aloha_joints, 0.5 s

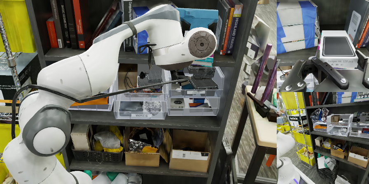R joints -83 -18 30 -103 73 123 107, 532 -347 903, 93 -1 -37, -1 -100 1, 77. Camera -408 -273 1285, 82 12 -56, 15 -99 0
[-1.453, -0.322, 0.532, -1.791, 1.267, 2.151, 1.868, 0.87]

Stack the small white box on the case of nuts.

[-1.461, -0.262, 0.572, -1.740, 1.245, 2.215, 1.896, 0.42]
